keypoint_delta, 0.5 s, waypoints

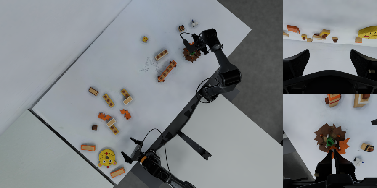R 346 1245 347, 0 100 -1, -57 1 82, 6. L -91 1249 -276, -74 46 49, -52 7 -85, 100. Camera 1340, 0 100 4, 100 0 0

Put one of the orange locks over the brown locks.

R498503501498500501504500491 L500500500498500497503499504
